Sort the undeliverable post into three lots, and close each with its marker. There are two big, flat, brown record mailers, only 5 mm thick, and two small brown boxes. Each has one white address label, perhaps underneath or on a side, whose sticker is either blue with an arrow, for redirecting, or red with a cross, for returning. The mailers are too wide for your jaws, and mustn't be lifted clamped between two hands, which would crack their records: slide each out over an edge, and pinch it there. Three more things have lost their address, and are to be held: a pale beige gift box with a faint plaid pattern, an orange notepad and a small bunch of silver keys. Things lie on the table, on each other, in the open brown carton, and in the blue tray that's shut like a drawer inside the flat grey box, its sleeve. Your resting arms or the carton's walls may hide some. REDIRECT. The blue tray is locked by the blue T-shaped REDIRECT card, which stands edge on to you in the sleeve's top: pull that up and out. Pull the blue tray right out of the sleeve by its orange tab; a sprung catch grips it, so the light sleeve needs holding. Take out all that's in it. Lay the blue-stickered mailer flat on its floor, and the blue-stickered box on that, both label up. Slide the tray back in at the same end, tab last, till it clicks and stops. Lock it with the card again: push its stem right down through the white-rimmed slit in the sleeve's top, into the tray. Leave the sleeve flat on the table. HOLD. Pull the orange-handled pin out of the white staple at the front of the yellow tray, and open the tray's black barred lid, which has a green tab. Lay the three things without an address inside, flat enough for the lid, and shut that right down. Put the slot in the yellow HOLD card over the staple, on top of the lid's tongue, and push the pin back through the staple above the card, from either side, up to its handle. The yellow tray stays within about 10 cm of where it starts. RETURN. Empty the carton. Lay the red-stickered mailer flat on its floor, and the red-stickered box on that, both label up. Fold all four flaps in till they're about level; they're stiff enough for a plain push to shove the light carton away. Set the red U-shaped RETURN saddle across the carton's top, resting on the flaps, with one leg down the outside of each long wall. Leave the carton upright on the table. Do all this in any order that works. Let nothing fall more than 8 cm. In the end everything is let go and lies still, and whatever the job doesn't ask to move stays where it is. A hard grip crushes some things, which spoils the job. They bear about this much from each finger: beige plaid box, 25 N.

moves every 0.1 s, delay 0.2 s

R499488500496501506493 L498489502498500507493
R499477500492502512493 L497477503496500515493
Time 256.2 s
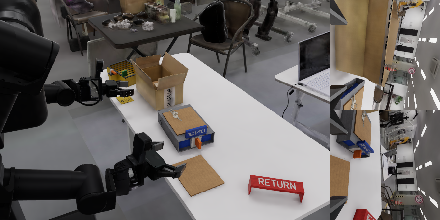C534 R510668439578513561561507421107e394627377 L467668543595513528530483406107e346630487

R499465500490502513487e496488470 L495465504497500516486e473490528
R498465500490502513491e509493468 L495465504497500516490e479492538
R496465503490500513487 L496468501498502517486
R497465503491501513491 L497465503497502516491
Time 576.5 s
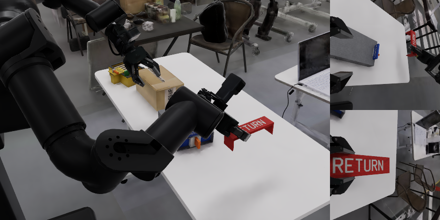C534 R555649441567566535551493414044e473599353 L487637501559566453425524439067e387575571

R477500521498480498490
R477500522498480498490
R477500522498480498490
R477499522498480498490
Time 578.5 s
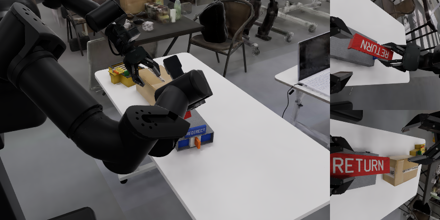C534 R508649482486569571589477540044e483596365 L487637501559566453425524439067e387575571

R492500508499493499490
R494500507500494499490
R493500507500493499490
R492500507499494499490
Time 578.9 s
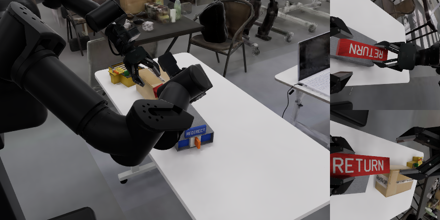C534 R504649486478570568583476551044e485596370 L487637501559566453425524439067e387575571

R493500506499495500490
R494500506500495500490
R495500506500495499490
R494500506499495499490
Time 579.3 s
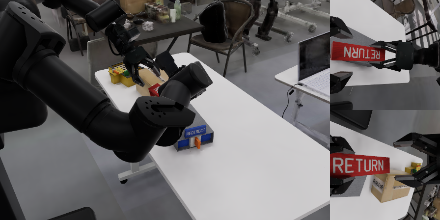C534 R501649489473570566578476558044e486597373 L487637501559566453425524439067e387575571

R495500504500496500490
R497500502
hold
hold
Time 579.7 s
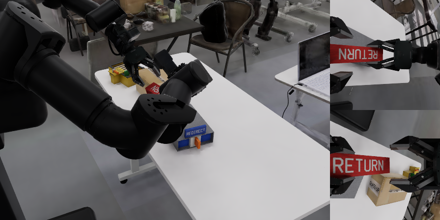C534 R500649490470571564575476561044e487597375 L487637501559566453425524439067e388575571

hold
L508506495
L513510491
L512510490500501499500
L509509492
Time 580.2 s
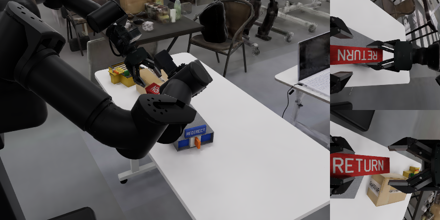C534 R500649490470571564575476561044e487597375 L490639500559566454425524439067e390576570

L507510493
L507509493
L506507495
L505506496
